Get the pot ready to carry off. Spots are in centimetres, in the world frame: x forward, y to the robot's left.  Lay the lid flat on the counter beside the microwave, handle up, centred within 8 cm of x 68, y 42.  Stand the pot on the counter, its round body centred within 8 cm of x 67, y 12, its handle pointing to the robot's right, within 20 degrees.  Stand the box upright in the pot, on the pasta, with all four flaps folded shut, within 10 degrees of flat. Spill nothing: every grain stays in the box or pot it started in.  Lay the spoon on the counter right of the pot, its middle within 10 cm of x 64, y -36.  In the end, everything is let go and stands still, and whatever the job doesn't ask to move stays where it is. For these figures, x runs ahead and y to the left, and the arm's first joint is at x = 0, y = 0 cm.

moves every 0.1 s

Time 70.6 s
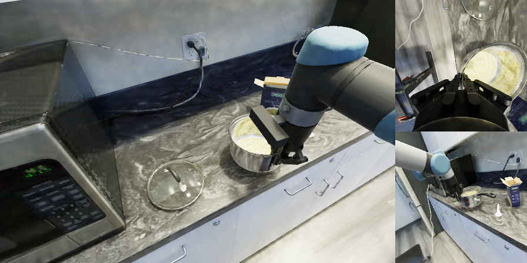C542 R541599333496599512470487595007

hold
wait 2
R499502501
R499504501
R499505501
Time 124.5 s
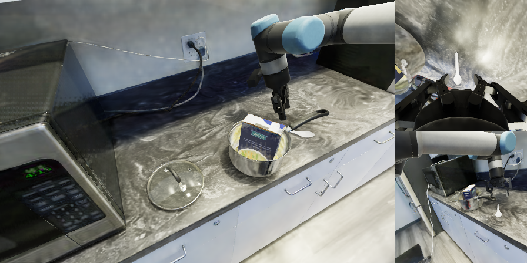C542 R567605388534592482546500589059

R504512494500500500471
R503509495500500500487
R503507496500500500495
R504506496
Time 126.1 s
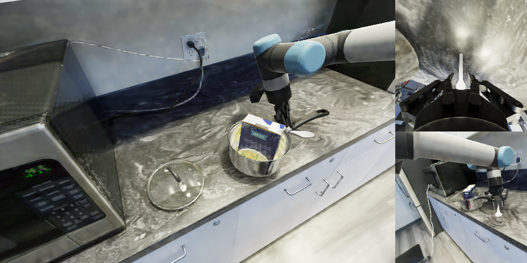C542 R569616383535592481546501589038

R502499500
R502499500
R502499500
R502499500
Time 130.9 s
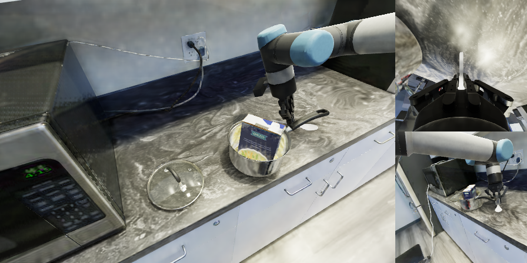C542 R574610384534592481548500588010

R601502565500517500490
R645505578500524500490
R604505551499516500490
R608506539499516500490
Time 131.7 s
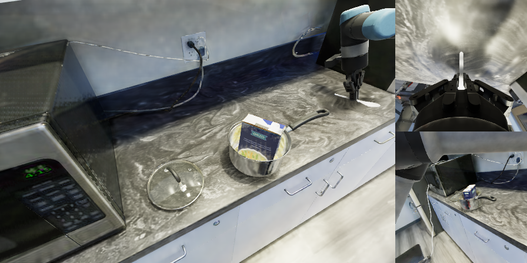C542 R644611414525592470577500564010

R500504500
R500504500
R500504500
R500504500
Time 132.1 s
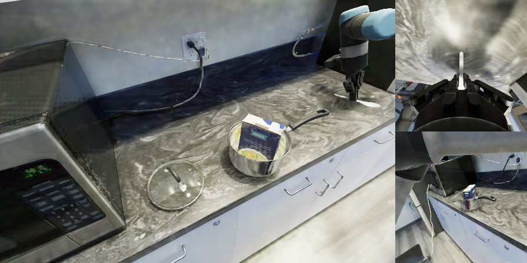C542 R644611414525592470577500564010

R500503500
hold
hold
R500502500
R500504500
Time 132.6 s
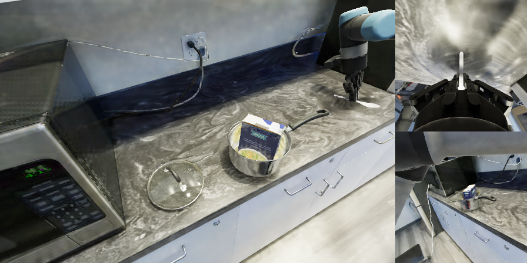C542 R644612414525592470577500564010

R500506500
R500506500
R500506499
R500505499
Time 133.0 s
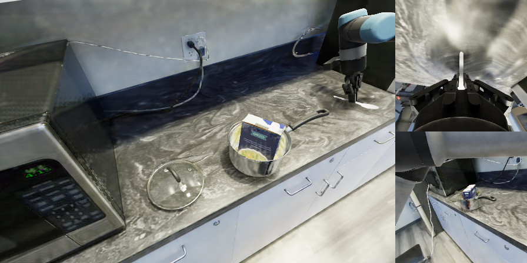C542 R644614414525592470577500564010

R500505499
R500504500
R500505499
R500505499
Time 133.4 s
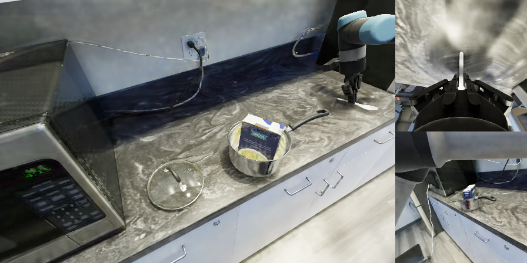C542 R644615414525592470577500564010

R500504499
R500504500
R500504499
R500505499
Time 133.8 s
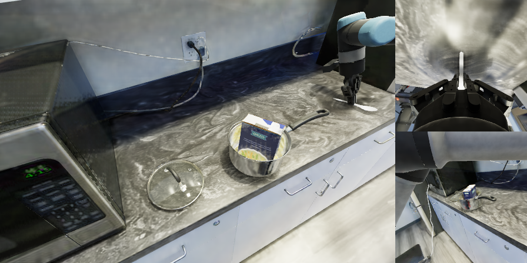C542 R644616414525592470577500564010

R500504499
R500504500
R500504499
R500504499
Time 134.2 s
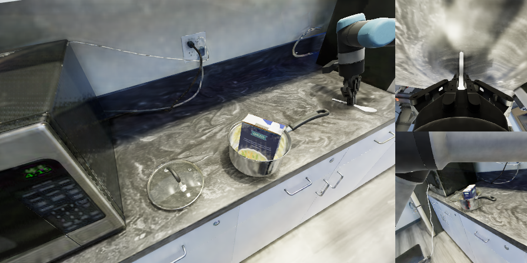C542 R644617414525592470577500564010

R500502499
hold
hold
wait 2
R500500500500500500539
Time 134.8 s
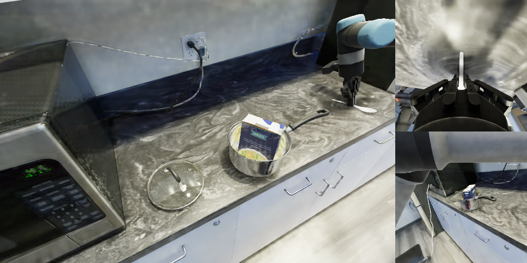C542 R644617414525592470577500564010

R500499500500500500539
R500498500500500500539
R500497500500500500528
R500491500500500500514
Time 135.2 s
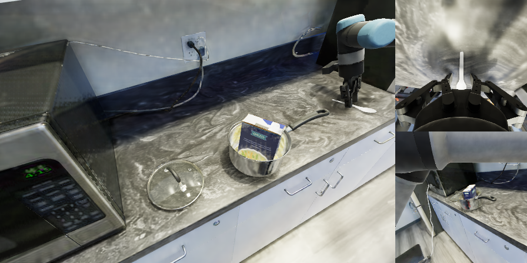C542 R644617414525592469577501564049

R500485500
R500480501
R500479501
R500479501
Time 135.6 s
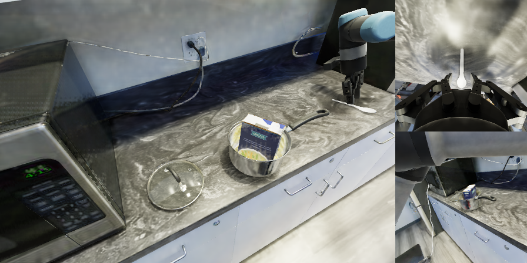C542 R644612413525592469577501564050

R500481501
R500481501
R501480500
R501478499
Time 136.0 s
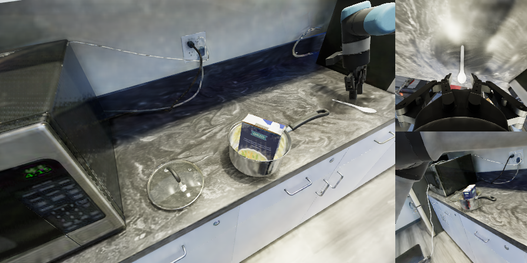C542 R644607413525592469577501564050

R501477499
R501477500
R502480500
R502486500
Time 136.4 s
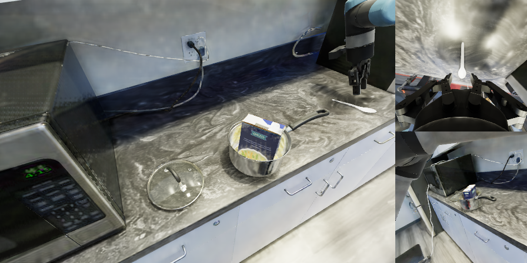C542 R644602412525592469577501564050

R501491501
R501494501
R501495501
R501496500
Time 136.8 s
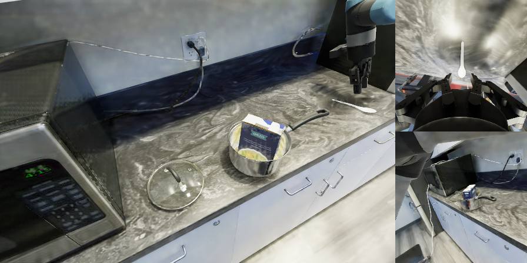C542 R644601412525592469577501564050

R500496501
R500497501
hold
hold
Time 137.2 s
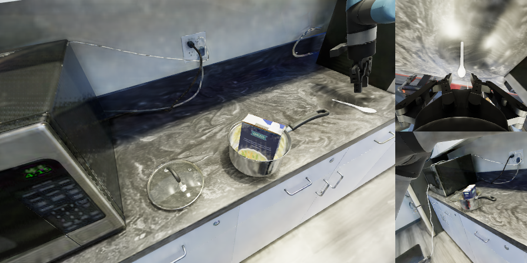C542 R644600413525592469577501564050

hold
hold
hold
hold
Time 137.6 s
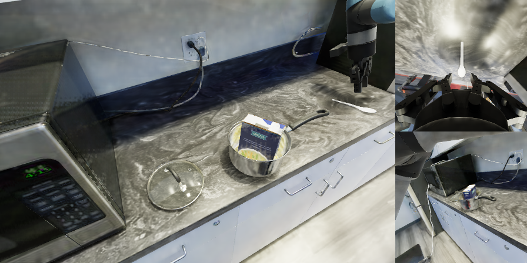C542 R644600413525592469577501564050

hold
hold
hold
hold
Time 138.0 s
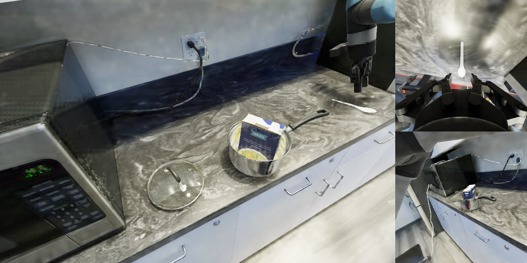C542 R644600413525592469577501564050

hold
hold
hold
hold
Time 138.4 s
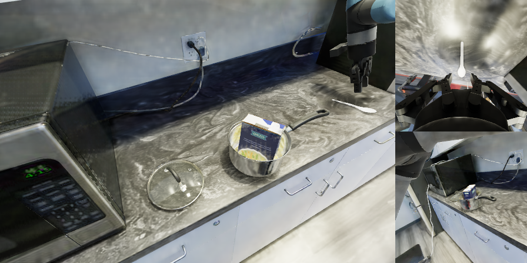C542 R644600413525592469577501564050

done
